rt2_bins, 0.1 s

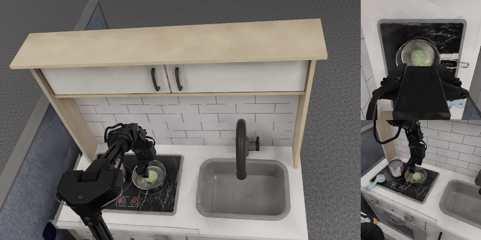R 301 35 85, 1 -1 -100, -100 -2 -1, 45. Camera -194 -255 886, 62 21 -76, 15 -98 -15

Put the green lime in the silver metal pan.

0 126 124 136 128 125 127 1
